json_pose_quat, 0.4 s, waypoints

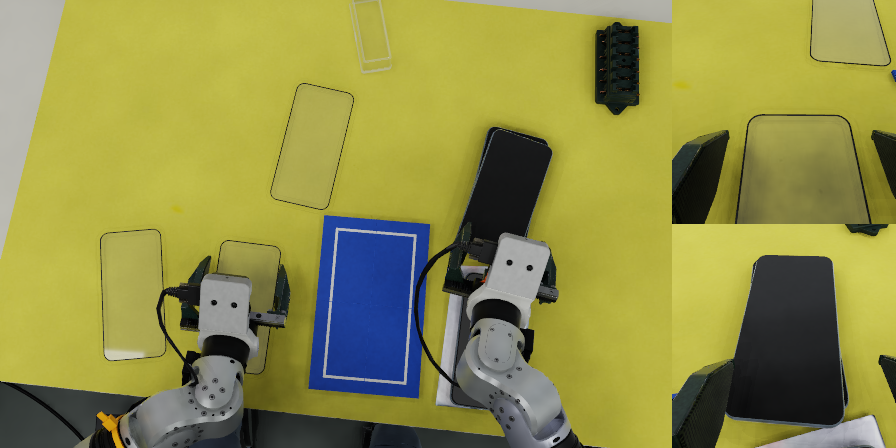R 323 -200 54, 84 -16 -51, -19 -98 -1, 79. L 276 88 29, 87 -5 -48, -6 -100 0, 79. Camera 144 -25 976, 20 1 -98, 7 -100 0
{"right": {"position": [0.323, -0.200, 0.054], "rotation": [0.044, 0.866, -0.087, 0.491], "gripper": 0.079}, "left": {"position": [0.276, 0.088, 0.029], "rotation": [0.015, 0.861, -0.024, 0.508], "gripper": 0.079}}

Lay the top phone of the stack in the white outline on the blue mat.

{"right": {"position": [0.397, -0.208, 0.048], "rotation": [0.067, 0.878, -0.131, 0.456], "gripper": 0.080}, "left": {"gripper": 0.080}}
